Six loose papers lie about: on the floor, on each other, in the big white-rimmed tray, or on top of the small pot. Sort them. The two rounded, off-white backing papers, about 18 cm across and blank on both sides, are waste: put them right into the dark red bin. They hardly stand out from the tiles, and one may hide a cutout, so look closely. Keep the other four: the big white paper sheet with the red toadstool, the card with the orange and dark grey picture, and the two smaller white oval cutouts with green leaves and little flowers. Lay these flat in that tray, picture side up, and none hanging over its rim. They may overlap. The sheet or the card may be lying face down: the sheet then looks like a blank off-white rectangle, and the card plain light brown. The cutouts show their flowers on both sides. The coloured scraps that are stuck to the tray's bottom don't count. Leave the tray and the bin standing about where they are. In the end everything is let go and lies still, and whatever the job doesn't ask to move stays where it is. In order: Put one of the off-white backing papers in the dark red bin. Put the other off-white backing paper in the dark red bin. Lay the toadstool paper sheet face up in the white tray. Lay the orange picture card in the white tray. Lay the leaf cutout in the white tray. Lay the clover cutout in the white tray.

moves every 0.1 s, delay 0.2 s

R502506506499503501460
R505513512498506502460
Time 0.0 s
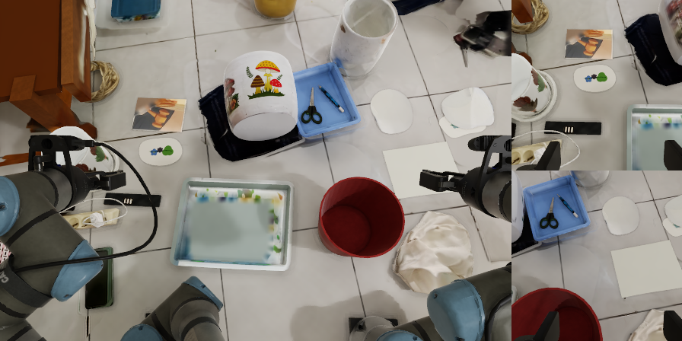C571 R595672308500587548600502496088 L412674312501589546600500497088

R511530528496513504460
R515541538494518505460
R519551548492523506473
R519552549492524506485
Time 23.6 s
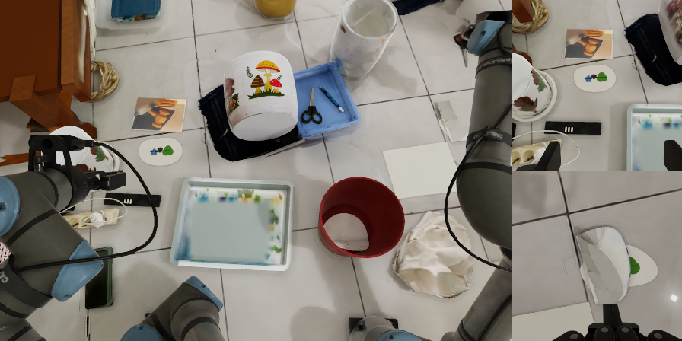C571 R670728391500600499600500495000 L412674312501589546600500497088

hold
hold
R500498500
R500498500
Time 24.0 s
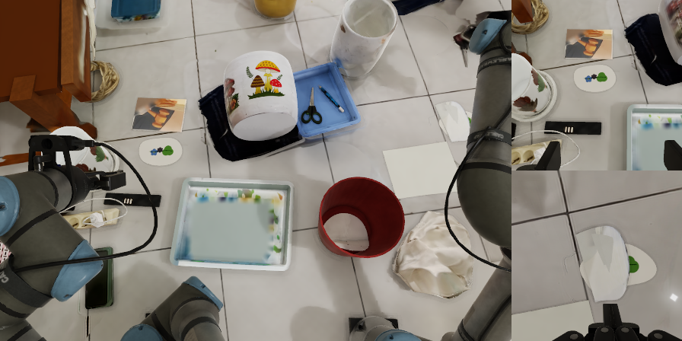C571 R670728391500600499600500495000 L412674312501589546600500497088

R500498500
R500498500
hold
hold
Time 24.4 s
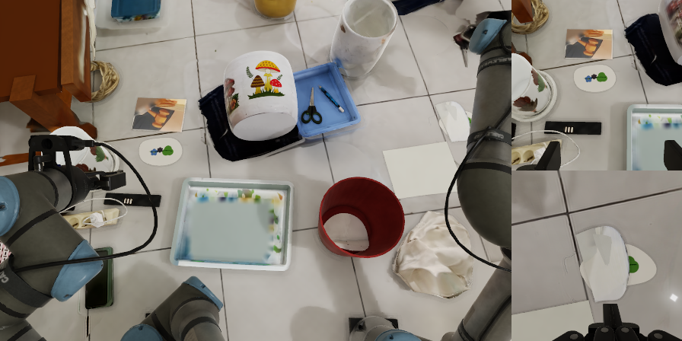C571 R670728391500600499600500495000 L412674312501589546600500497088

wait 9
R504507500500499500532
R508515500500498500532
R519535499500495500532
R526552499500493500520
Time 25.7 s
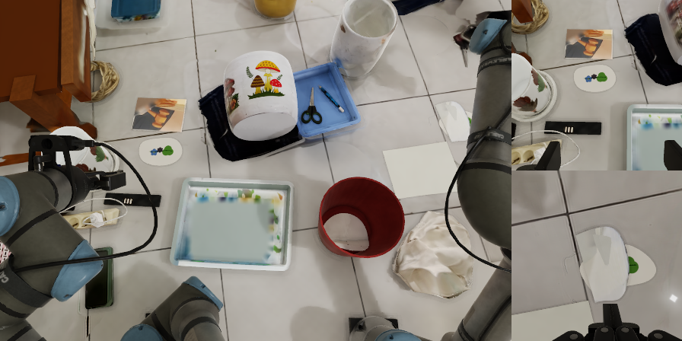C571 R670728391500600499600500495006 L412674312501589546600500497088

R530564499500491500509
R529566499500491500500
R520563499499494501500
R511560499
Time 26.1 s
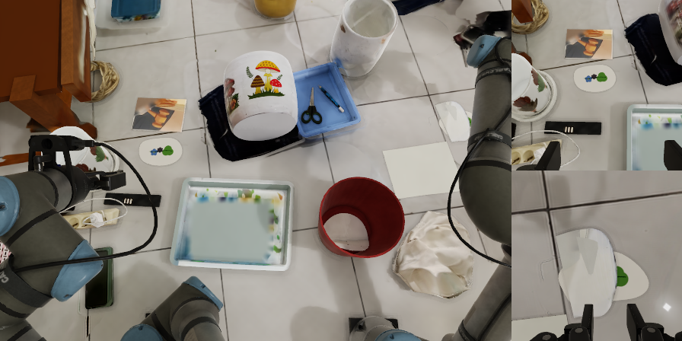C571 R679745392500600500600500504032 L412674312501589546600500497088

R503544499
R501531498
R501514498
R500509498
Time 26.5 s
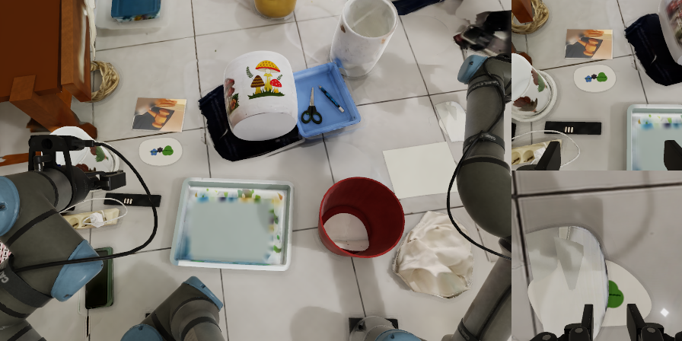C571 R683763392500600500600500508032 L412674312501589546600500497088

R501504499
R501504499
R501503499
R501503499
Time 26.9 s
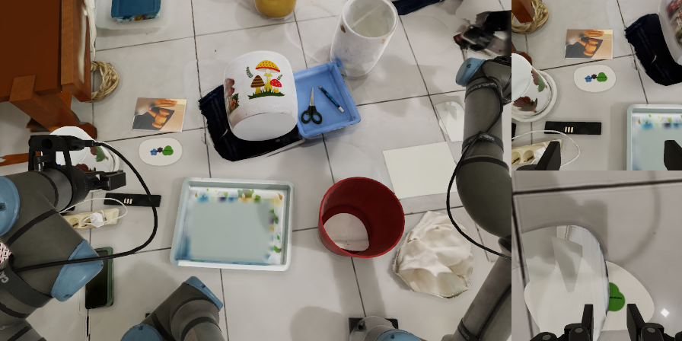C571 R683765392500600500600500508032 L412674312501589546600500497088

R500502499
hold
hold
hold
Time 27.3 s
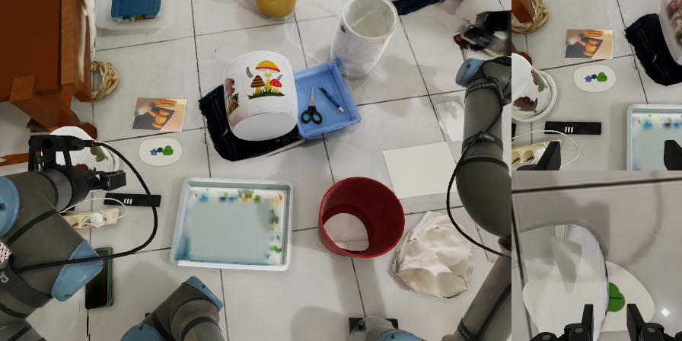C571 R683766391499600499600501508032 L412674312501589546600500497088

R500506500
R500511501501499499500
R499519502501497499500
R499523502500496499500
R498521503500497500500
R499519502500498500500
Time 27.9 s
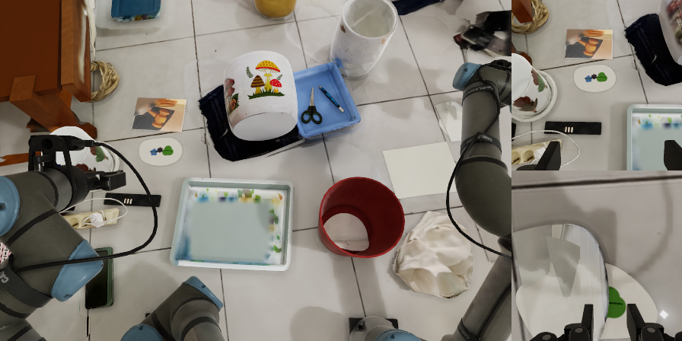C571 R683770392500600500599500510032 L412674312501589546600500497088

R499512501
R499509501
R499504501
R499502501
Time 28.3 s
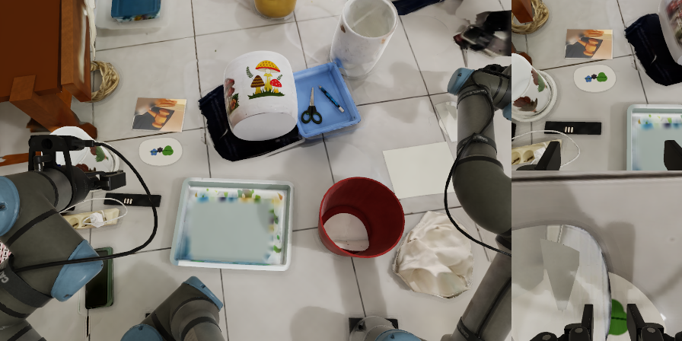C571 R683776392500600500599500512032 L412674312501589546600500497088

hold
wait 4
R500501500
R500502500
R500503500
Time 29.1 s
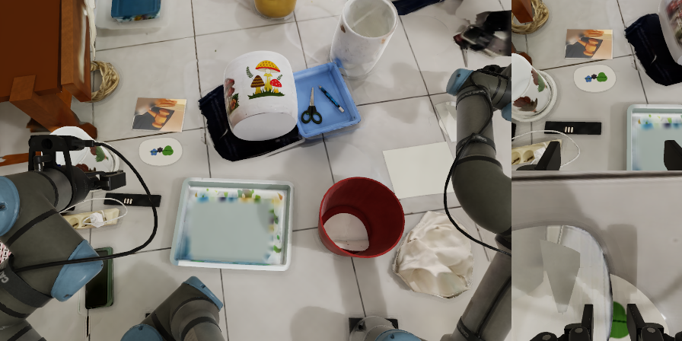C571 R683777392500600500599500513032 L412674312501589546600500497088

R500503500
R500504499
R500504499
R500504500
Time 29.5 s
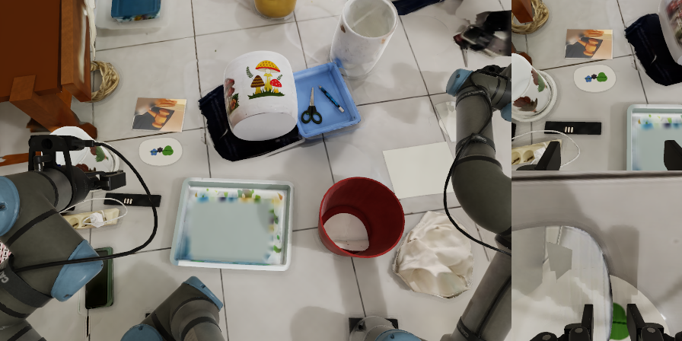C571 R683777393500600500599500513032 L412674312501589546600500497088

R500503500
R500500500
R500500500
R500499500
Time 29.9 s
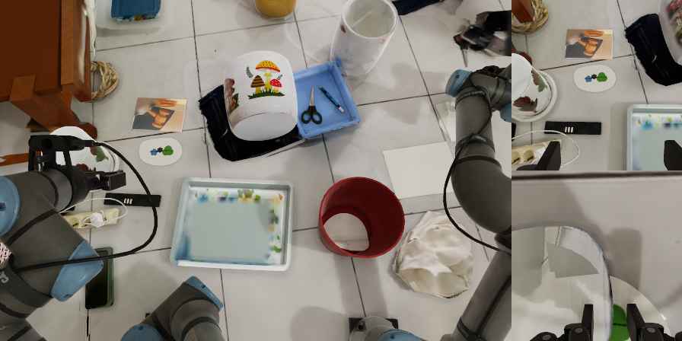C571 R683778393500600500599500513032 L412674312501589546600500497088

hold
hold
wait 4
R499499499500499500468
R499499498499499500468
